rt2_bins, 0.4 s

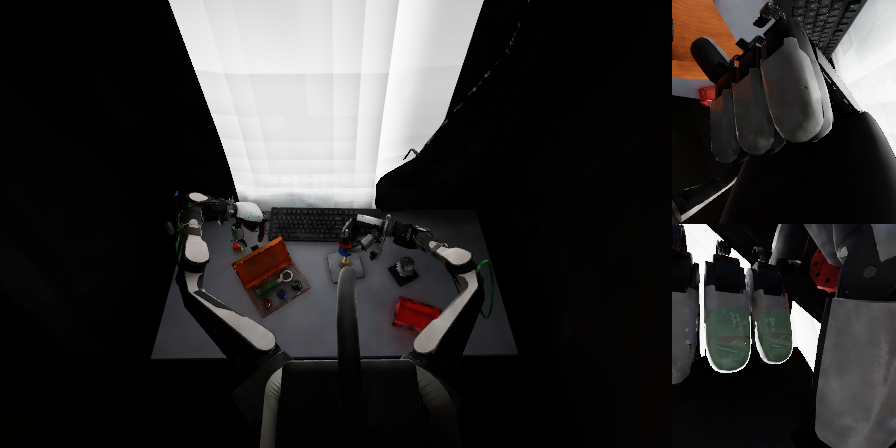R 416 -7 154, -66 72 20, -74 -67 -1, 23, tips 38 93 75, 40 48 83, 18 74 8, 34 71 -5, 48 69 -18. L 442 327 124, -66 -30 -70, 57 -79 -20, 40, tips 29 -102 90, 32 -39 97, 16 -73 20, 28 -76 2, 48 -71 -4. Camera -169 15 1170, 55 1 -83, 2 -100 0

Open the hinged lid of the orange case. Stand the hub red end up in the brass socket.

0 128 128 125 128 128 128 236 128 128 128 128 128 128 128 128 128 128 128 128 128 128 128 128 128 128 128 128 128 131 128 128 128 128 128 128 128 128 128 128 128 128 128 128 128
